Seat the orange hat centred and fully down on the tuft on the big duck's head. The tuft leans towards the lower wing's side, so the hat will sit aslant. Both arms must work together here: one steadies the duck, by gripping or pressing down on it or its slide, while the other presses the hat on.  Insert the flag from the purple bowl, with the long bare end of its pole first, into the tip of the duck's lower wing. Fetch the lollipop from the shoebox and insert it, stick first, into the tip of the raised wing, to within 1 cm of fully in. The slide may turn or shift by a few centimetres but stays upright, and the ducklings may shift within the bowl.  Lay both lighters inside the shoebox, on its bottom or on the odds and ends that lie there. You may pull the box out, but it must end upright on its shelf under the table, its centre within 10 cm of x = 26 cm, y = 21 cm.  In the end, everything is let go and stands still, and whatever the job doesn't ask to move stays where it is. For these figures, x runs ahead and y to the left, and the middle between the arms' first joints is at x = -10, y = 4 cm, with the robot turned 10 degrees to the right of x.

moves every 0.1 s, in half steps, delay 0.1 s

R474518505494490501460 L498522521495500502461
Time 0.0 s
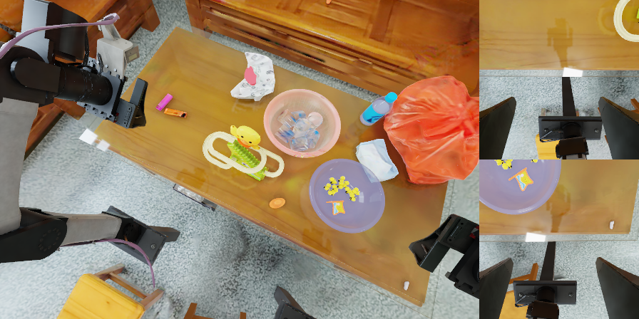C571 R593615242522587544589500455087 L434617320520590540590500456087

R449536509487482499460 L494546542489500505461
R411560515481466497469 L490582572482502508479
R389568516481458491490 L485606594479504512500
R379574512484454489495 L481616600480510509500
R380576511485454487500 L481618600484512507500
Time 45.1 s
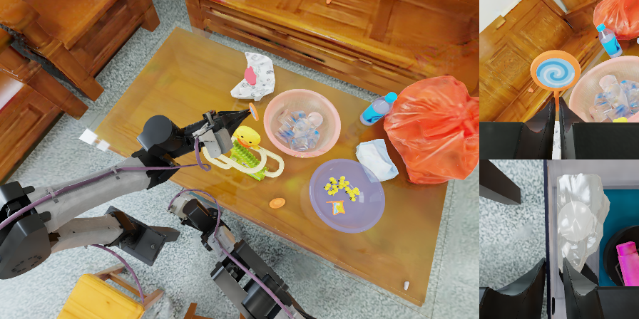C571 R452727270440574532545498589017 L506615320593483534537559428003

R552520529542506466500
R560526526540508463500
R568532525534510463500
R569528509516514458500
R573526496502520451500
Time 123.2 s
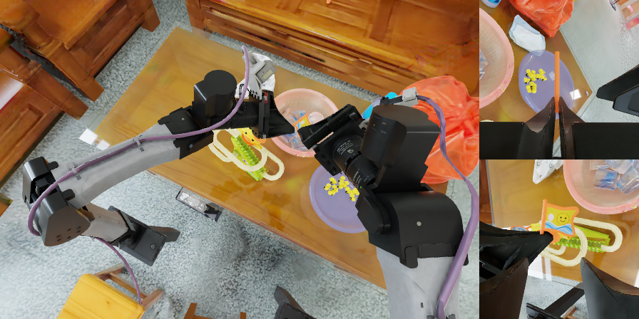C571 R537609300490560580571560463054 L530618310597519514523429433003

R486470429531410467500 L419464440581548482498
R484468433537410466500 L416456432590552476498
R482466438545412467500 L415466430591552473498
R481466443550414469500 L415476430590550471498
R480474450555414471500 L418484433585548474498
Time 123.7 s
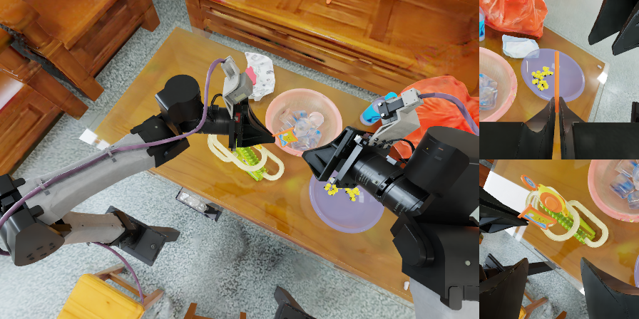C571 R536605290463551577587549509054 L519612302600505495497463407003

R479480457558416472500 L421484434580546473498
R476486465562418477500 L435486446566536475498
R475490467565420480500 L447492458551528482498
R473494468568422485500 L464500472531518491498
R471494469569422489500 L475504483519512494498
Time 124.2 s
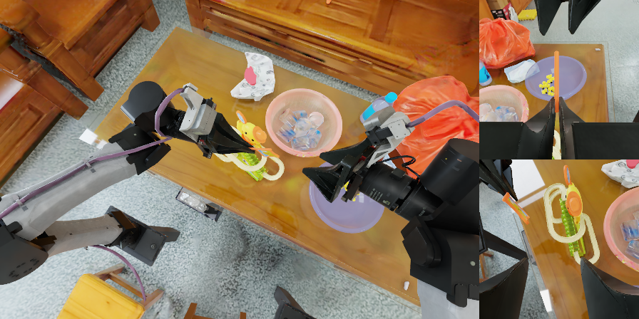C571 R533604285431533565572520566054 L507607292595496469470510405003

R461492471573426496500 L482506488512506497498
R454494481575428502500 L483506492507504497498
R442504488550446504480 L485506496
R433508497528462505480 L485508496
R435512500509478505489 L489504496
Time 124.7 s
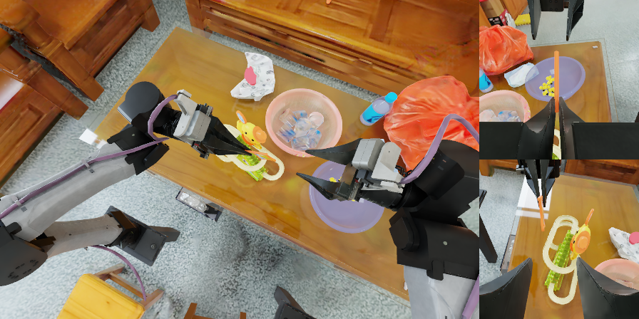C571 R526602284410512543540480589041 L505607291594496465466516407003

R443516503496488506500 L494498496
R466520502487496506500 L497498499
R485520500485500505500
R495518502486502502500
R497516503489502500500
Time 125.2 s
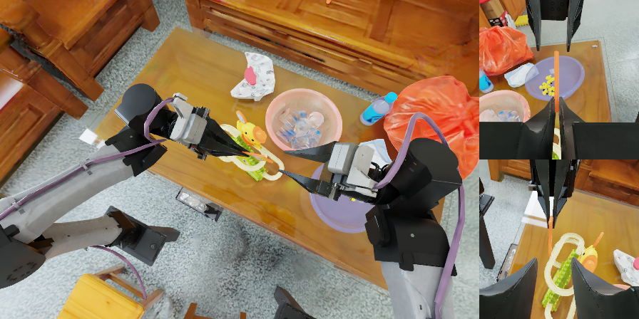C571 R518602284407508536533476591035 L504607290594496465466517408003

R497514503492502501500
R498512505494502501500
R499510503494502501500
R499510503
R498508501
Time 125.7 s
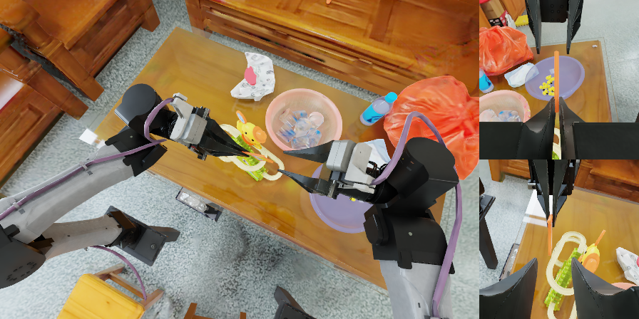C571 R517603284407509536534479592035 L504607290594496465466517408003

R500504500
hold
hold
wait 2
R490502498
R479504498497500499500
